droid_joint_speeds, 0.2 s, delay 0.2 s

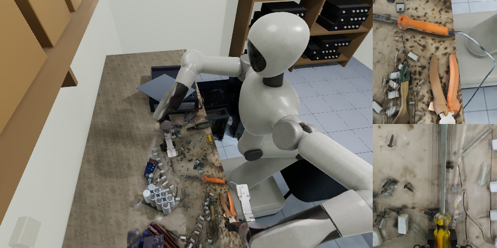R joints 95 11 -125 -67 50 34 48, 468 -44 25, -1 9 -100, 99 11 0, 17. L joints -22 111 53 -104 -33 -17 -61, 236 411 118, -1 -43 -90, -100 3 -1, 48. Camera 468 596 990, -11 -65 -75, -99 16 0

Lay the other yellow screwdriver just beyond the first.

[0.05, 0.00, 0.01, -0.02, 0.01, 0.02, 0.04, 1.00, 0.00, 0.00, 0.00, 0.00, 0.00, 0.00, 0.00, 0.30]
